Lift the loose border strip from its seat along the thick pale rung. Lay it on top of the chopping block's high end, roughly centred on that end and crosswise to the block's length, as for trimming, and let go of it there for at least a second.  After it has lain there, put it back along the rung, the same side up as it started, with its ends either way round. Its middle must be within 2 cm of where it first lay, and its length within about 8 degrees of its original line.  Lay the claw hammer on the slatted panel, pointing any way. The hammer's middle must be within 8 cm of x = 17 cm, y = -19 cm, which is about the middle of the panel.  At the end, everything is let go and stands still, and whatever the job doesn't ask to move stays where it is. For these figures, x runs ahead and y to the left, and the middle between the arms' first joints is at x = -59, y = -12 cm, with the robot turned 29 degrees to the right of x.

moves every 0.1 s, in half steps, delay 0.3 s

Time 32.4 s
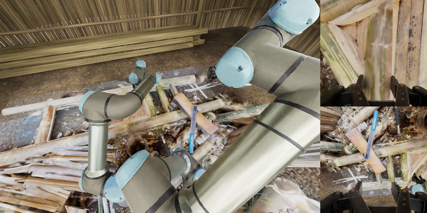C551 R563589359496588548400499493057 L441707452485599497402486515052

L315530430503462489490
L352524428504470491490
L366524425504470491490
L347528410504466491490
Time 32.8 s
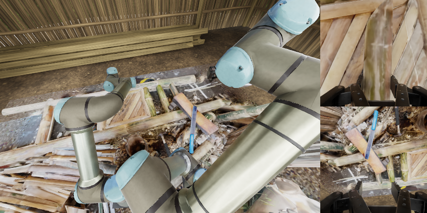C551 R563589359496588548400499493057 L399714440494600496401494486052

L411516445504478495490
L462506475502490499490
L492500493
hold
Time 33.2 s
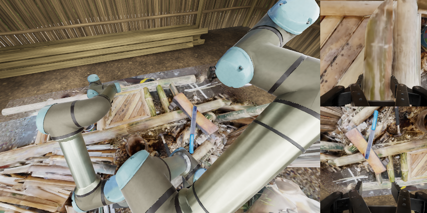C551 R563589359496588548400499493057 L374718427500600498405499468052

hold
hold
L500510500
L500524500
